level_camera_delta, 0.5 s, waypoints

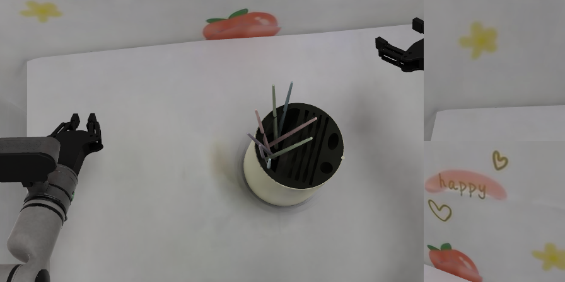R 297 642 320, -38 58 72, 88 -1 47, 62. L -221 741 209, 4 61 79, 100 -6 0, 23. Camera 902, 0 97 23, 100 0 0

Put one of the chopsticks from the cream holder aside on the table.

L590420510480556482497
